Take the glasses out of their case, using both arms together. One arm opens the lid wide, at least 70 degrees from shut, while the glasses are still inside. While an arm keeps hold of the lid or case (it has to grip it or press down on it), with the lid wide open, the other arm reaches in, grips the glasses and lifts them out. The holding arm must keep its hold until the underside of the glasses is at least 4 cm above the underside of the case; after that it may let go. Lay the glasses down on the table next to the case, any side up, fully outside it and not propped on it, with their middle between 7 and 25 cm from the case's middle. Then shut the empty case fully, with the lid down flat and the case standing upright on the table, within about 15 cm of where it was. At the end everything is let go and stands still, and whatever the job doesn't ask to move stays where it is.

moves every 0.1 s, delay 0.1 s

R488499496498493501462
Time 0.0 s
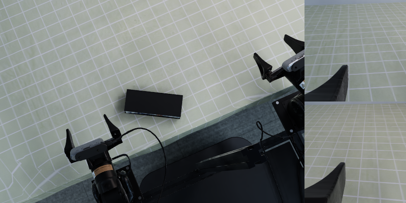C579 R584760342450534579586508551100 L457762289464533587593501538100

R475498492496486502462
R466497488495481502477
R462494487496480503495
R461493485497480502500
R460493484497480502500
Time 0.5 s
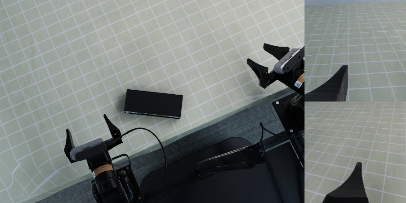C579 R571763336431541559570515570063 L457762289464533587593501538100

R472492490499487502500
R473495489500488501500
R470498486500487499500
R474497488500489500500
R473499486501489500500
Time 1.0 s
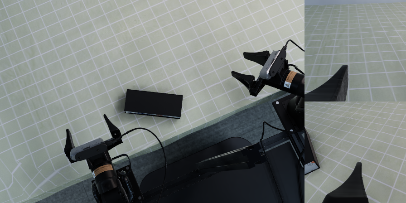C579 R560765329421546541552516584063 L457762289464533587593501538100

R471502482501488498500
R474501484501490499500
R474503482503490498500
R473507479504489498500
R478505484504491498500
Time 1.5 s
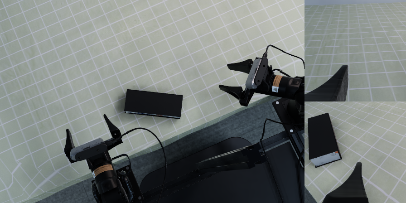C579 R550769320418551526538514592063 L457762289464533587593501538100

R478506482506491499500
R476509476506489498500
R479506480506491500500
R481506483505492501500
R484508484505493500500
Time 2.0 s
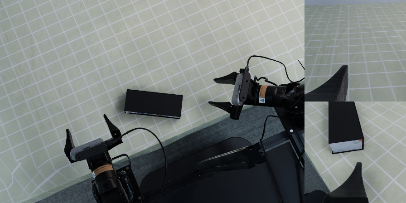C579 R544776312419556518525505597063 L457762289464533587593501538100

R483507483504492501500
R485504486504494502500
R487503488502495502500
R488502490501496502500
R489502492500497502500
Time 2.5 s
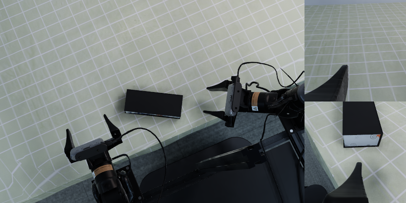C579 R540780307419557514518501598063 L457762289464533587593501538100

R490502493500497502500
R491501494500497503500
R491501494500497503500
R491501494500497503500
R492500495501498502500
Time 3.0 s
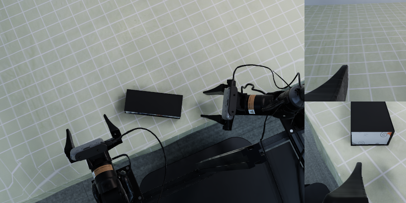C579 R538783305419557511514501599063 L457762289464533587593501538100

R493498496
R494497498
R495496500
R495496501
R495496501
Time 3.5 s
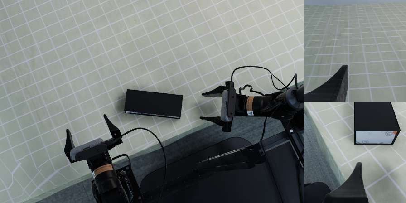C579 R537783304418557510513501599063 L457762289464533587593501538100

R495496500
R495496500
R495496501
R495496501
R495496500
R495496500
R495496500
R495496501
R495496501
R495496500
R495496500
R495496500
R495496501
R495496501
R495496501
R495496500
R495496500
R496497500
R496497500
R496497500
R486501503 L500500500500500500460
R477506506500501501500 L500500500500500500460
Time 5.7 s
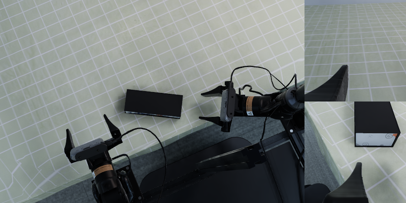C579 R536783304418557511513501599063 L457762289464533587593501538085

R471507507 L504498501499500494460
R470507506 L508496503499501488460
R474505505 L511494504498501483460
R477504503 L511493504497501480465
R482501502 L512493504496500480480
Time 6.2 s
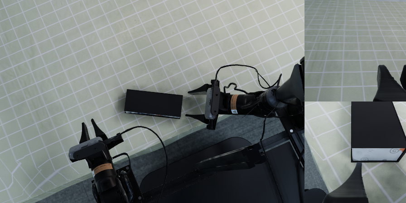C579 R526787307419557511514501599063 L459760290470539587592488538002

R486500502 L512493504495500480500
R491496502 L511494504495499481500
R494493501 L512494505494499481500
R495490501 L512494505494498481500
R495486501 L512494505493498481500
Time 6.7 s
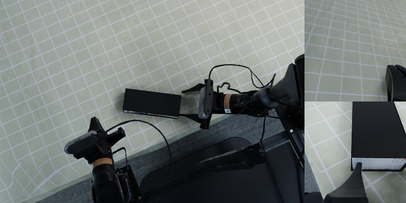C579 R523787307418557510514502599063 L464757292480551584586468540000

R496484503 L513494506493497481500
R496483505 L514494506492497481500
R496482507 L514494506491497482500
R497481508 L515494506491496482500
R498481509 L515495507490495483500
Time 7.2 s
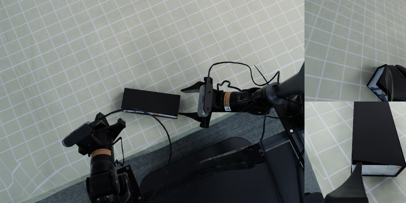C579 R522781308418557510514502599063 L468753294491563577573452548000

R498481510 L515495507490494484500
R498482512 L512496507489492486500
R498482513 L511496507489491487500
R499484514 L512496507488491487500
R499486514 L513497508488491488500
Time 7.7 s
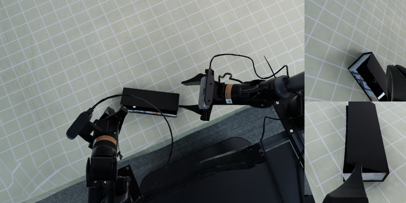C579 R522775313418557511514502599063 L474751298500574567556445562000

R495494509493500502500 L514497508487491489500
R490501503485500503500 L514498508487491489500
R487503501480500504500 L515499508487490490500
R485501501478500504500 L516500508486490491500
R489498503478499505500 L518501509486489492500
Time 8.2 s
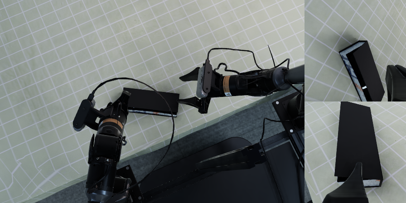C579 R519776315417556502516521597063 L480750302505584554539449577000

R493496504477499505500 L518501509486488493500
R497496504477499504500 L518503510486487495500
R498496504477499504500 L518504510485487496500
R498497504479499504500 L517507509486488498500
R498498504483499504500 L514508508488490499500
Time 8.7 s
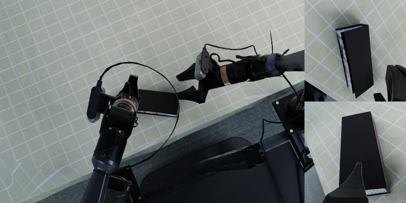C579 R518777317415550486516551584063 L488751307505593537520463591000

R498497504486499504500 L511508506490492501500
R499497503490499503500 L507505504493495501500
R499497503492499503500 L505505503494496501500
R499498503492499502500 L503506503495497502500
R498498503492500502500 L503507503494498502500
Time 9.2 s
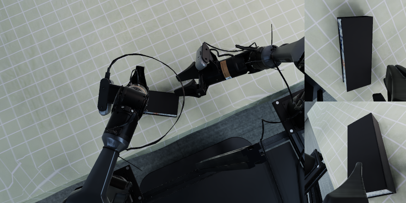C579 R518777318413544478514565575063 L491754310503596529512471595000

R498498503491500502500 L503507503495498502500
R499498503491500503500 L503507504495498502500
R499498503494500503500 L502506502496499501500
R499497502497499502500 L501504500497500502500
R498497502 L500502499
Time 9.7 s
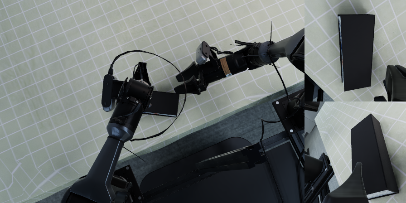C579 R518777319412541474513572568063 L492756311502597525510475596000

R498497502
R499498502
R499498502 L499501498
R499498502 L499501498
R499498501
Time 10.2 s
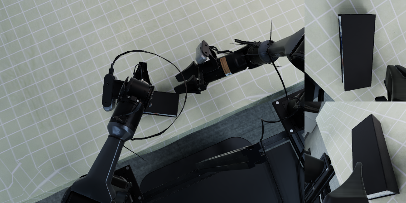C579 R518777319413541473513573568063 L493756311501597524511476596000

R499498501
R499498501
R499498501
R499498501
R499498501
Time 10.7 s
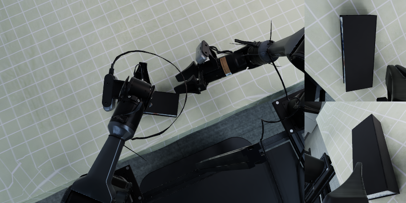C579 R518777319412540473513573567063 L492756311500597524511477597000

R499499501
hold
hold
R504502497508501500500
R509504493515501499500
R513506489521501498500
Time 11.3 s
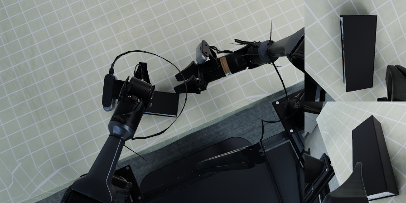C579 R518777318412541476512569572063 L492756311500597523511477597000

R515508488523502497500
R515509489523502497500
R516510490523502497500
R514510491523502497500
R513511491523502498500
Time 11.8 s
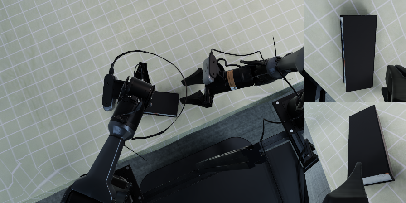C579 R523779313413548490513542590063 L492756311500597523511477597000

R510512491523502498500
R508513491524502498500
R503514492523502499500
R501515494521502499500
R502512497516502499500
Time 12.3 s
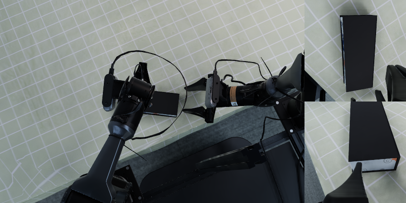C579 R524784309413550506514512598063 L492756311500597523511477597000

R499509500510502500500
R497506501505501501500
R495505501503501501500
R493503501502501502500
R494502500
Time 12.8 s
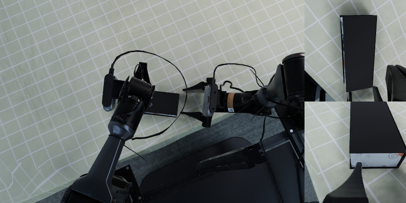C579 R523787308413548511514502599063 L492756311500597523511477597000

R494501500
R494501500
R496500500
R498501500
hold
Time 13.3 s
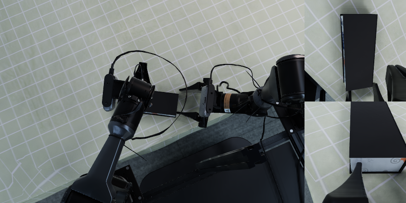C579 R521787309413547512515502599063 L492756311500597523511477597000

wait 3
R500498501
R500495500501501500500
R500493500
R499491500500501502500
R498489500
R498488500500500503500
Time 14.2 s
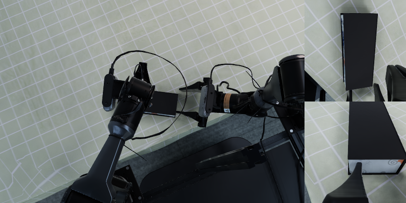C579 R521786309413547514516501599063 L492756311500597523511477597000

R497486501500500504500
R497485502500500505500
R497485503500500505500
R497484505501500505500
R497487503501500504500
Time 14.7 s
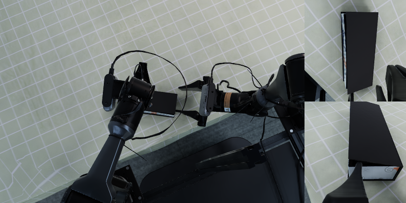C579 R520782310411543514516501599063 L492756311500597523511477597000

R498490501500499503500
R499493500
R499494500
R499495500
R499495500
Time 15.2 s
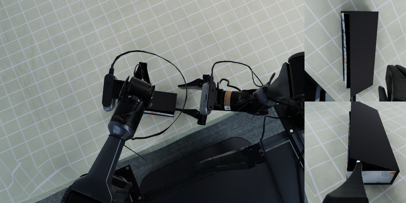C579 R519781310410542514516501599063 L492756311500597523511477597000

R499495500
R499495500
R499495500
R499495500
R500497500
hold
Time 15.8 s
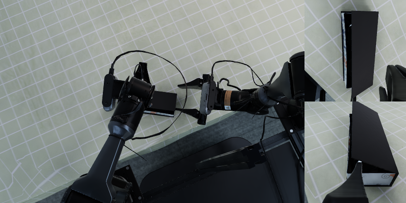C579 R519780310410541513515501599063 L492756311500597523511477597000

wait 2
R498499499500501501500
R495499498
R492499498
R491501498
R493500501
R496499504500501499500
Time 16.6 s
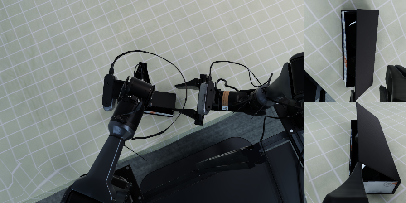C579 R516778310409538514516502599063 L492756311500597523511477597000

R499497508
R500493512
R501492513
R501492513
R500496510494500500500
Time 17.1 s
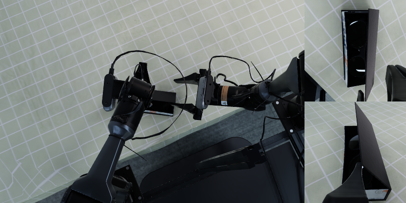C579 R516775314409538515517502599063 L492756311500597523511477597000

R499499506487500500500
R499501504482499501500
R499502503480499501500
R499502503480499501500
R498502503480499501500
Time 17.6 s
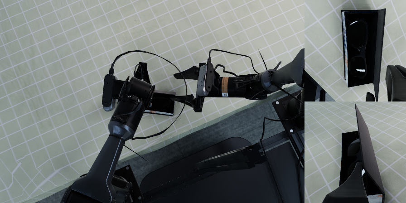C579 R515774317408538507517525595063 L492756311500597523511477597000

R499503504480499500500
R500504503480499500500
R500505503480499501500
R500505503479498501500
R500504502486499501500
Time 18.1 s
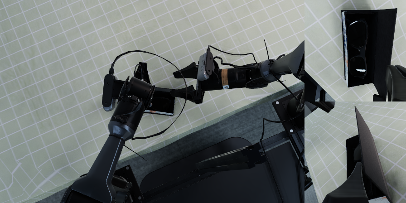C579 R515774319407536496516551585063 L492756311500597523511477597000

R500504500492499500500
R500504499
R500504500
R500504500
R500504500
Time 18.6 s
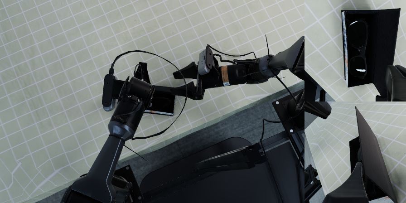C579 R515774319407535493515557581063 L492756311500597523511477597000

R499503500
R499504500
R500504500
R500504499
R500504499
R500504499
R500504499
R500504500
R500503500
R500502500
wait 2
R500502502501499500460 L502509499499499499500
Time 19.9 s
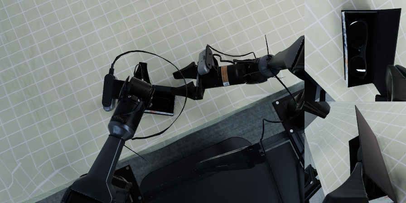C579 R515775319407535493516557581063 L492756311500597523511477597000

R500503504501498500460 L503519499497499499500
R500502503501498500460 L505532497496499499500
R500501502500498500471 L507537498496499499500
R500500501500499500485 L506528499
L506524500498499498500
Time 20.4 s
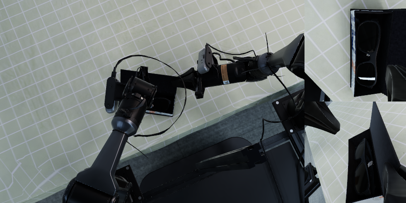C579 R515775320407535491514557581002 L493767309498598517511483598000

L506522500
L506522499498499498500
L506520499
L505513499
L505511499499499498500
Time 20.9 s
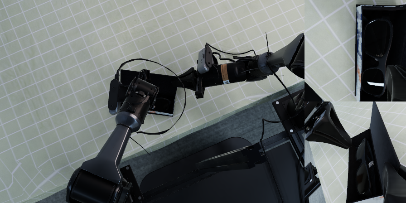C579 R515775320407535491514557581002 L494775309498599515511486598000

L505510499
L504511499
L504511499
L504511499499499498500
L504511499
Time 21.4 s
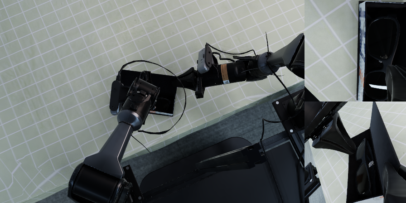C579 R515775320407535491514557581002 L494778309499599513511487599000

L504508499
L503505499
L503503499
L503503499
L503503499
L502503499
L502503499
L502502499
L502502499
L502502499
L502502499
L502502499
L502502500
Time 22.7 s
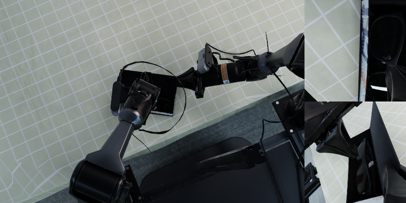C579 R515775320407535491514557581002 L495780308499599513510488599000

hold
hold
hold
hold
L502502502500501500535
L505503505500502500535
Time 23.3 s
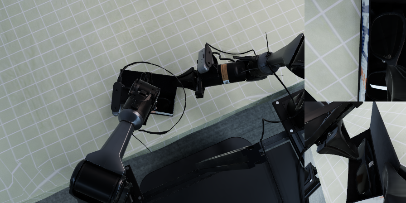C579 R515775320407535491514557581002 L495780309500599513510487599011

L504507504500502500523
L503508504500501500505
L503510503
L502513501
L501513500
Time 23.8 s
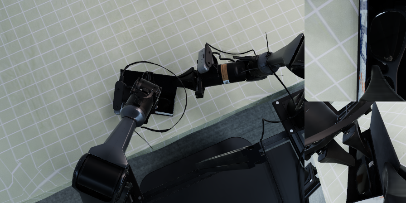C579 R515775320407535491514557581002 L497784310500599512510488599034

L500511501
L500507503
L501504505
L500501507
L500499509
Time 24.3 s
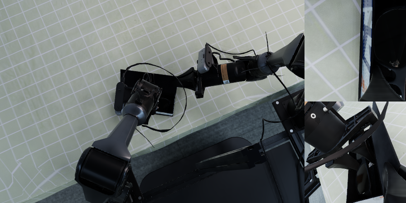C579 R515775320407535491514557581002 L497788310500599511511489599034

L500497506
L499496502
L498497498
L498498495
L498500496
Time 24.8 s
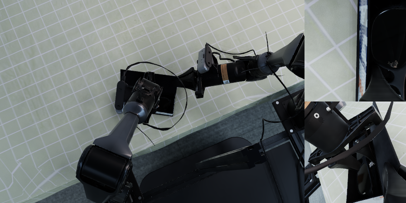C579 R515775320407535491514557581002 L497788310500599511511489599034

L499501499
L499503501
L499505503
L499504503
L499502502
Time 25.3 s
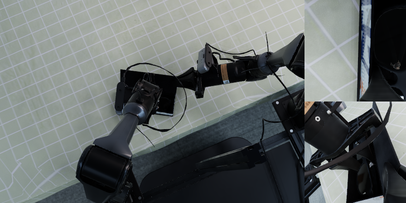C579 R515775320407535491514557581002 L497789310501599512510488599034

L498502501
L498502501
L498501501
L498501501
L498501501
L498501501
L498501501
L499501501
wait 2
L499501501500501500495
L499501501500501500495
L499500501500501500490
L500500500500500500490
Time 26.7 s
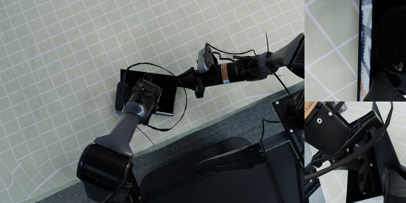C579 R515775320407535491514557581002 L497789311501599512511488599028

L500500500500500500490
L500500500500500500495
L500500500500500500495
L500500501500500500495
L500500501500500500505
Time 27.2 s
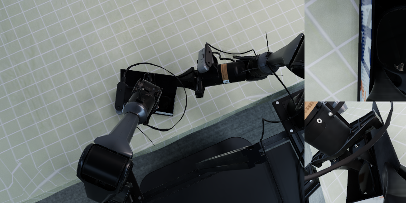C579 R515775320407535491514557581002 L497789311501599512511488599027

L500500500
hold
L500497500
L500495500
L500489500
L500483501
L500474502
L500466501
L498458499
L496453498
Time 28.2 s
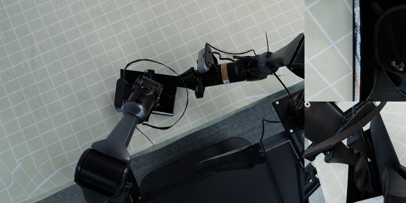C579 R515775320407535491514557581002 L497781312500599513511487599023

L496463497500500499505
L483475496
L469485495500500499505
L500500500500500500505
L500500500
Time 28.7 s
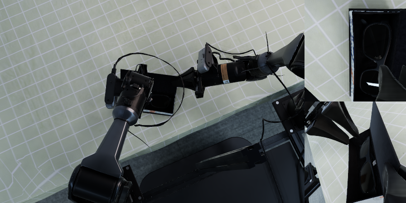C579 R515775320407535491514557581002 L491773312500599513512487598015

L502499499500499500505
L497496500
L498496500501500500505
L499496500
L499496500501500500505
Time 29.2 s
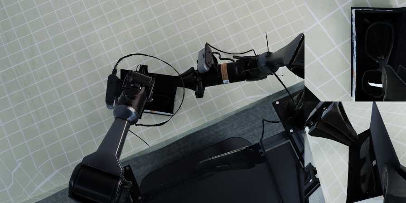C579 R515775320407535491514557581002 L493774312500599512511488599008

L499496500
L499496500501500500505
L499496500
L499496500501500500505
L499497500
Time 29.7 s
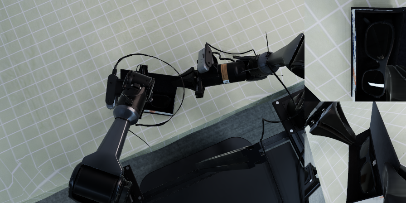C579 R515775320407535491514557581002 L493773312500599512511488599000

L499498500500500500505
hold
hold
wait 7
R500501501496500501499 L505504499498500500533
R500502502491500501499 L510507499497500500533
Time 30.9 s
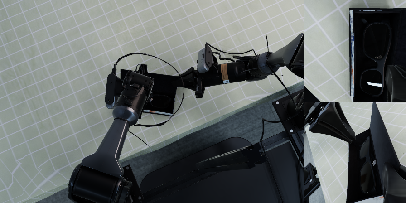C579 R515775320407535491514557581002 L492773312501599513511487599012

R500501502492500501499 L509507498497500500520
R500501502492500501499 L509511497496500500500
R500501502492500501499 L509512497496500500500
R500501502492500501499 L509513498496500500500
R500501502493500501499 L509511499
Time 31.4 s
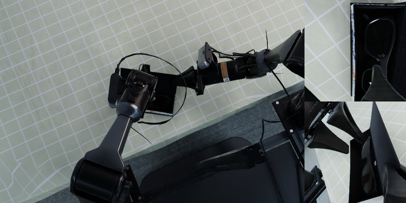C579 R515776321406533488513565574002 L494776312500600509512491599032

R500501502495500501499 L508511499
R500501501497500501499 L506511499
L505513500
L505512499
L504510498
